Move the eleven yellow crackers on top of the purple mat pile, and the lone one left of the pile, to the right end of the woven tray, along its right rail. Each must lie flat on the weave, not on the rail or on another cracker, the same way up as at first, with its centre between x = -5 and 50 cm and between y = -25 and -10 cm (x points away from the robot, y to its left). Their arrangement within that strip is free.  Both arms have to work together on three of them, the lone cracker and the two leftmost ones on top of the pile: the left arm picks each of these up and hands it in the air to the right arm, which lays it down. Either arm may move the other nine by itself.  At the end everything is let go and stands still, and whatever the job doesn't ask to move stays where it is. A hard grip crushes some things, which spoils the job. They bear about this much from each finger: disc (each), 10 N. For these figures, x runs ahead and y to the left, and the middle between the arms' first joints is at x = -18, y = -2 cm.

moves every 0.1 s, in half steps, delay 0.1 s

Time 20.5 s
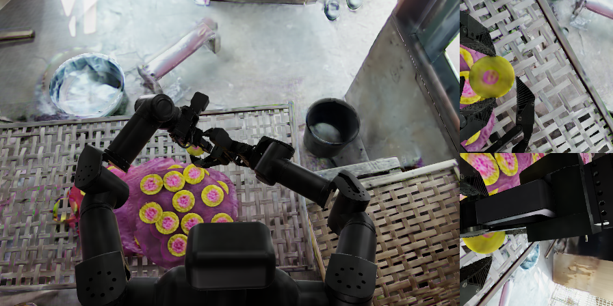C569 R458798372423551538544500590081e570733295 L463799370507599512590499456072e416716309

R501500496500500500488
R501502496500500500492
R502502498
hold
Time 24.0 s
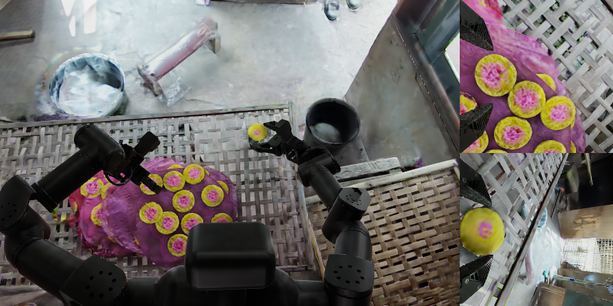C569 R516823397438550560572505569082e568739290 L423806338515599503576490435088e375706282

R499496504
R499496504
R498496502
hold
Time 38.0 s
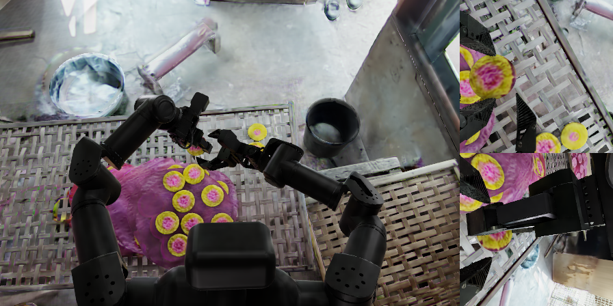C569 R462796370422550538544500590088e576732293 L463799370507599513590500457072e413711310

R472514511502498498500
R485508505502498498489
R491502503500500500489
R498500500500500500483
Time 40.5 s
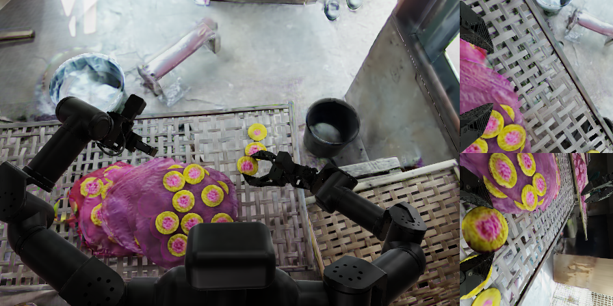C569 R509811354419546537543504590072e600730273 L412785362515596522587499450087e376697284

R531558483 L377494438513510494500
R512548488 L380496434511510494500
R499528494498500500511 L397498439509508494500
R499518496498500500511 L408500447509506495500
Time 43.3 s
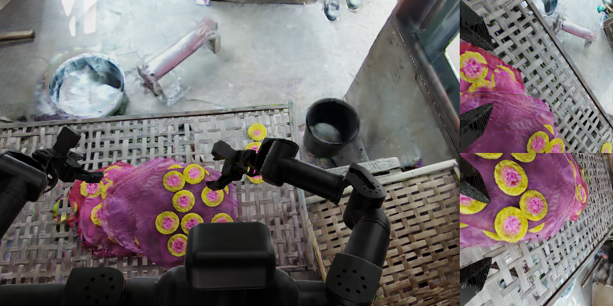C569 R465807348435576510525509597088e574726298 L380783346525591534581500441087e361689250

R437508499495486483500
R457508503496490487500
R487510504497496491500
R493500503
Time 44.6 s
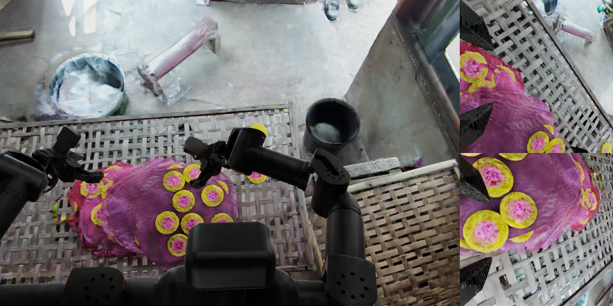C569 R457811349443582503519509598088e557724305 L380783346525591534581500441087e361689250

R499536494
R499518496500500500489
R499506494500500500489
R499500496500500502483
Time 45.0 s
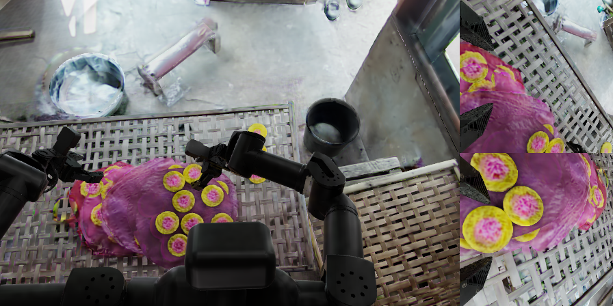C569 R457815349443582503519509598082e555725304 L380783346525591534581500441087e361689250

R498500498498500502487
R500498498498500500492
R500494500
R500484500
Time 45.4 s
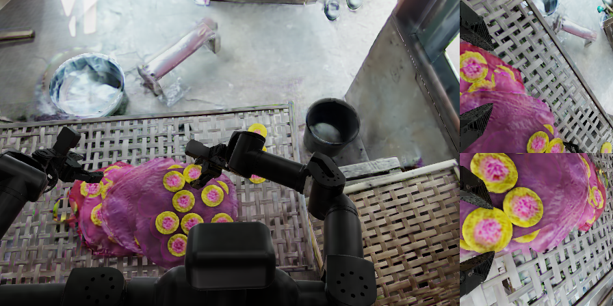C569 R457815348443582502518510598072e556725304 L380783346525591534581500441087e361689250

R498476500
R499468504
R499464504
R499474506
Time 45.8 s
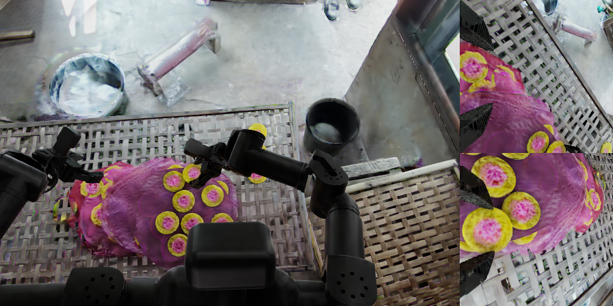C569 R457811348443582502518511598072e556724305 L380783346525591534581500441087e361689250

R499488506
hold
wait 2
R517492509500502500500
R534486516500506500500
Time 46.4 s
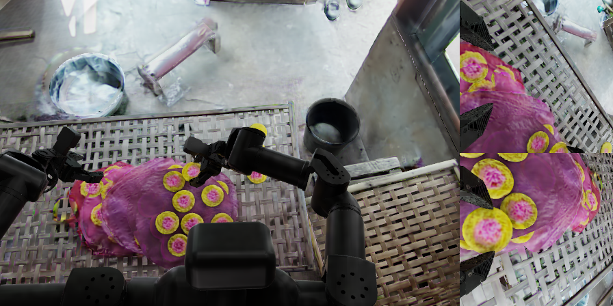C569 R457809348443582502518510598072e559722305 L380783346525591534581500441087e361689250

R569486534502508500500
R595490547502508498500
R620498560503512496500
R623500562502512498500
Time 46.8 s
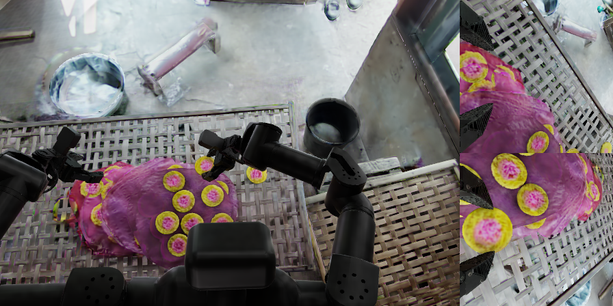C569 R474807357444583506524509597072e569720304 L380783346525591534581500441087e361689250

R625506561502514498500
R627512561503514496500
R626516559501514496500
R626518559501514496500
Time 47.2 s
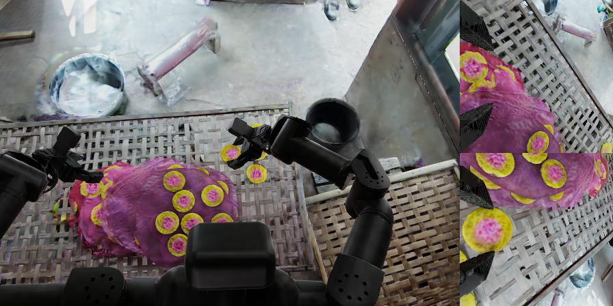C569 R498809368445583512532508594072e579718301 L380783346525591534581500441087e361689250

R626522557501514496500
R626526557501512496500
R619534553501510496500
R611542548500510498500
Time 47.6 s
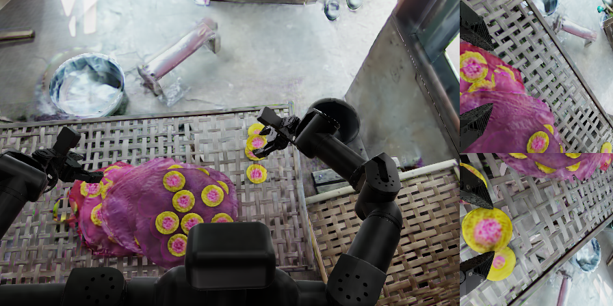C569 R522813380448584517540506592072e582717300 L380783346525591534581500441087e361689250

R588548534500508498500
R567552524498506498500
R531546509
R513542504
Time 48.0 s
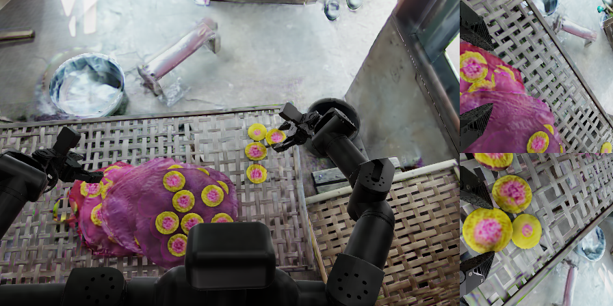C569 R537821387450584519544506590072e578721300 L380783346525591534581500441087e361689250

R498528498500500500511
R497518495500500500511
R497508495500498500509
R497506495
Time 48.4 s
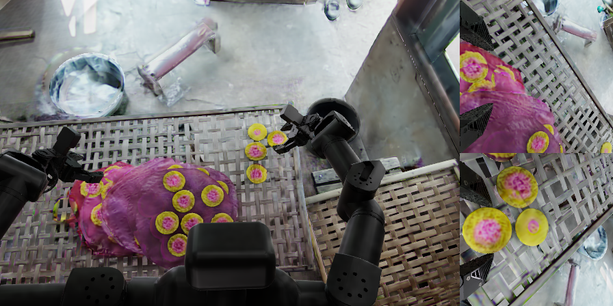C569 R537824387449584520544505590081e573723301 L380783346525591534581500441087e361689250

R497504495
R497504495
R497504495
R499504496
R498502498
hold
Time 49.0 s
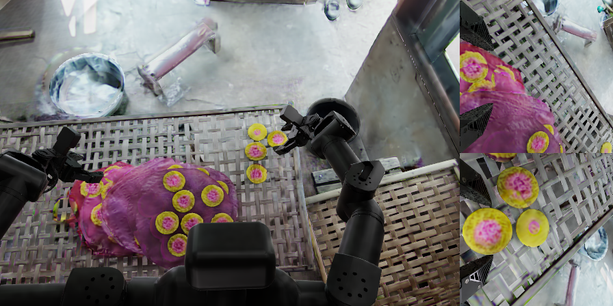C569 R537825386449584519543505590082e575722301 L380783346525591534581500441087e361689250

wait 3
R489484494500500500506
R479466490500500500506
R447448479500500502505
R420442468
R388444456503498507500
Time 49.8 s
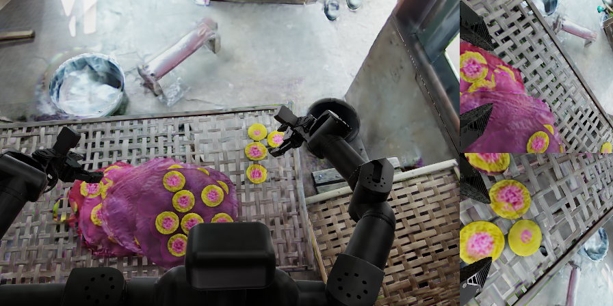C569 R527818381450585518544507589088e581720299 L380783346525591534581500441087e361689250

R382448453505498507500
R383460447503498507500
R380466442501498506500
R376472442501500506500
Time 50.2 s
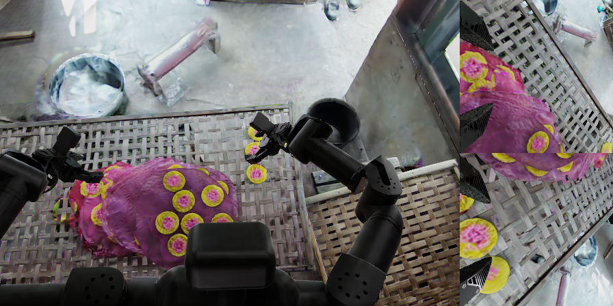C569 R504810371447582521544506589088e583719298 L380783346525591534581500441087e361689250

R368472442501498508500
R370478441500498510500
R370480441500498510500
R371484439501498508500
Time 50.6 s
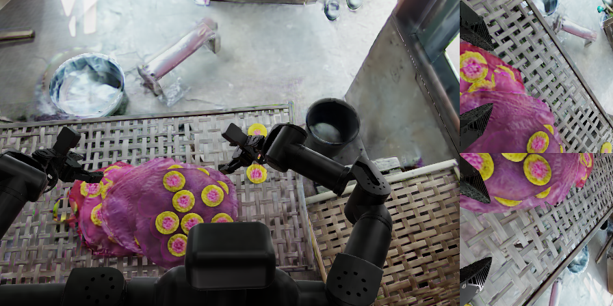C569 R479806360443579521544507589088e576724299 L380783346525591534581500441087e361689250

R369484438501500508500
R369486438501500508500
R369490436501498508500
R384496443499498508500
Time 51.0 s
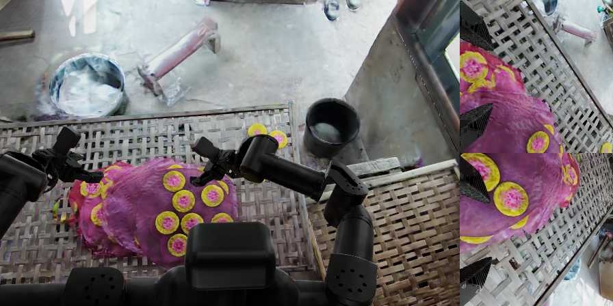C569 R454804349440576523544508590088e564730299 L380783346525591534581500441087e361689250

R401502452499498506500
R434510470
R457514478499500504500
R485512491
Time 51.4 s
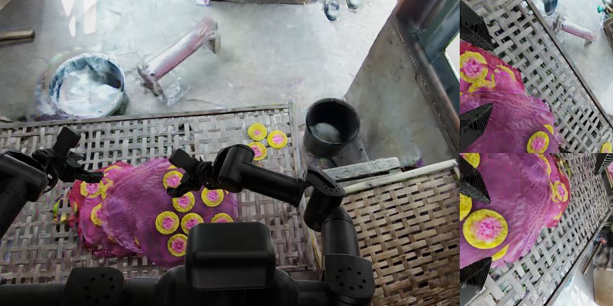C569 R439805342437574522543510590088e554734298 L380783346525591534581500441087e361689250

R497508495
R500500502
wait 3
R502512502
R502522502
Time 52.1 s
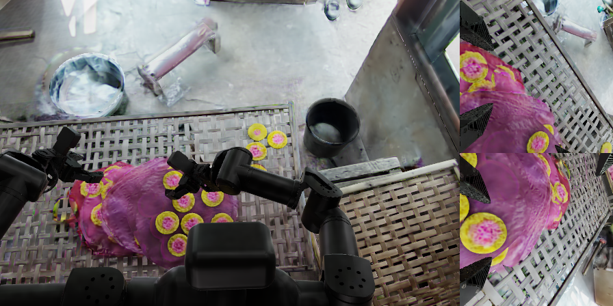C569 R439806342437574523543510590088e553735297 L380783346525591534581500441087e361689250

R502532498
R501532496
R501526496
R499520496
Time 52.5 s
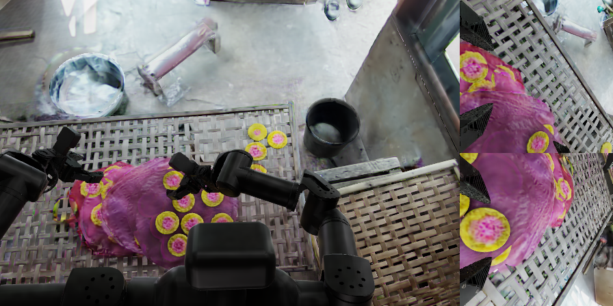C569 R439812342437574523543510590088e552736296 L380783346525591534581500441087e361689250

R498510498502500500489
R499502496500500500489
R501498496500500500483e503492507
R500498500500500500488e503490509
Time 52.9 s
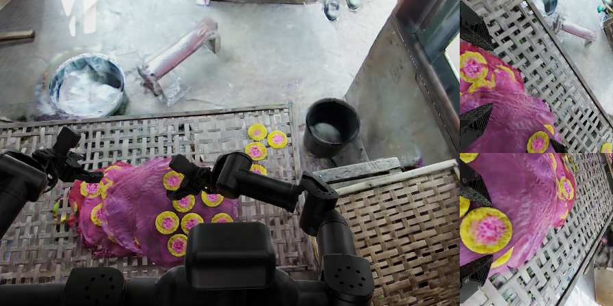C569 R438813341436574523544510589077e552736296 L380783346525591534581500441087e361689250

R503496505502500498492
R506496503
R504488501
R504480503
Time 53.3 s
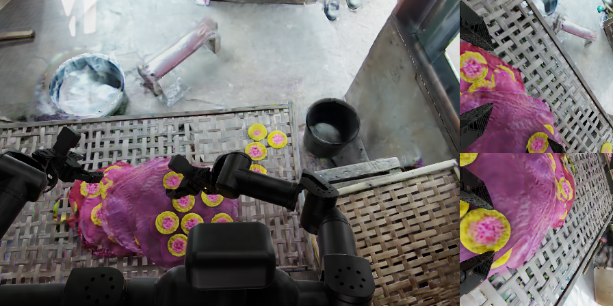C569 R439812341437574523543509590071e552735297 L380783346525591534581500441087e361689250

R501468504
R503462507
R501474506
R501488506
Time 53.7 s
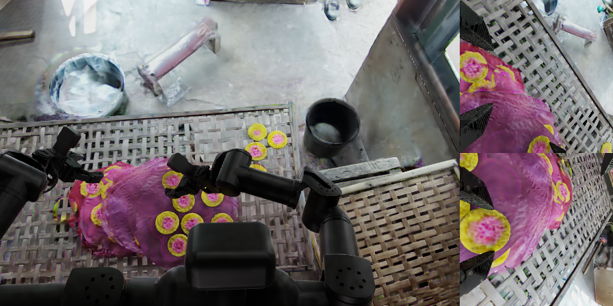C569 R438806341437574523543509590070e553734298 L380783346525591534581500441087e361689250

R504498503
hold
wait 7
R517494505
R535488508
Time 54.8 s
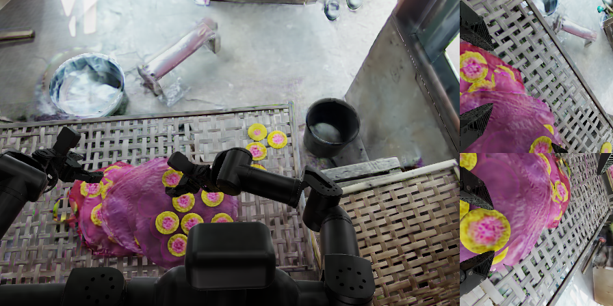C569 R440806341437574523543509590070e556733298 L380783346525591534581500441087e361689250

R573492521500502498500
R601496528
R626502536499504496500
R632504537501506496500
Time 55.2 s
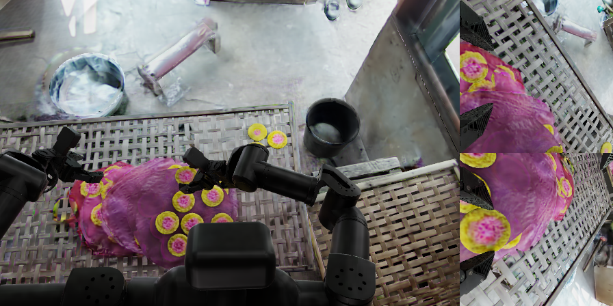C569 R457804346438575523544509589070e568730297 L380783346525591534581500441087e361689250

R634506538501506496500
R634512536501504496500
R634514536501504496500
R635518532501506494500
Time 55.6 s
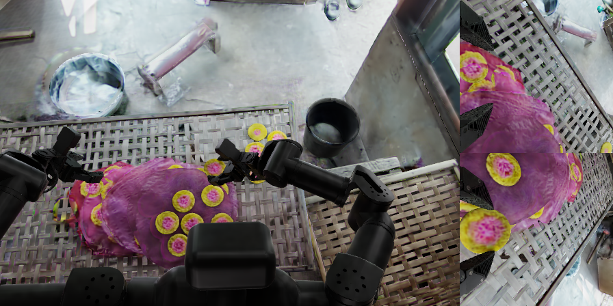C569 R482805353439576525546509588070e585725293 L380783346525591534581500441087e361689250

R635522532501506494500
R633524531499504496500
R635530532499504496500
R636532534501506496500
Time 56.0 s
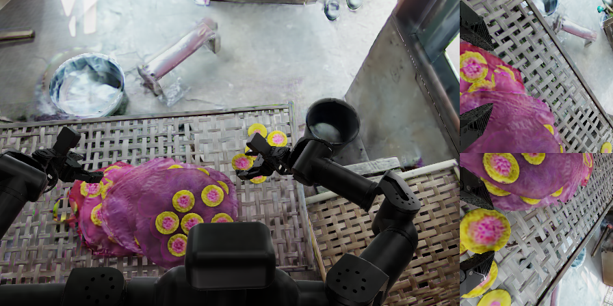C569 R507809359441577526548507587070e596721288 L380783346525591534581500441087e361689250

R627538528499506496500
R622546523499504496500
R595550517
R579552512
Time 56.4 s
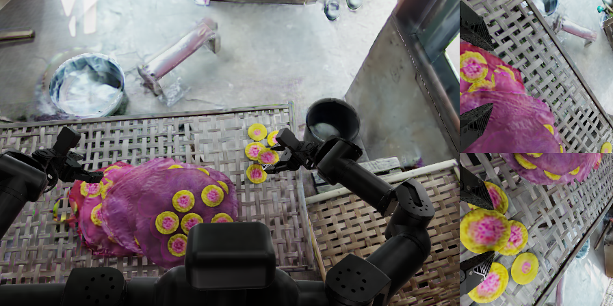C569 R530816365443577528550506586070e601719284 L380783346525591534581500441087e361689250

R544548502
R521542498
R501528494498500500512
R499520494498500498512
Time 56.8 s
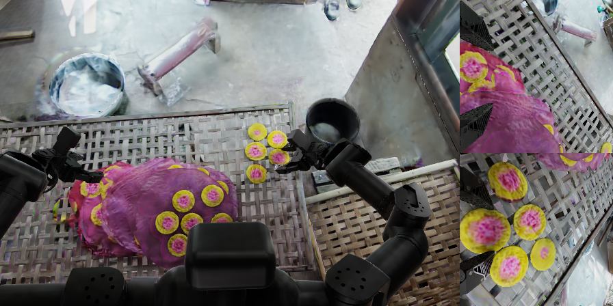C569 R536822366444578528551506586072e600721283 L380783346525591534581500441087e361689250

R497510495498500500510
R497508493
R499506496
R499506496
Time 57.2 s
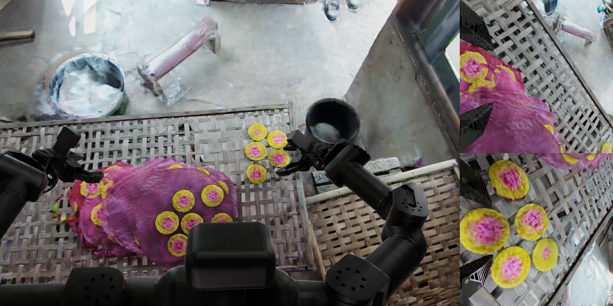C569 R536823366444578528551506586082e599722284 L380783346525591534581500441087e361689250

R497506495
R497504495
R499504496
R500504498
R500502498
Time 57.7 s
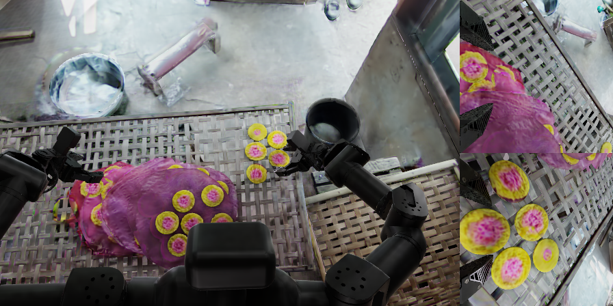C569 R536824366444578527551507586082e599722284 L380783346525591534581500441087e361689250

hold
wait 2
R493484495500500498506
R485466491500500498506
R457448480502500500505
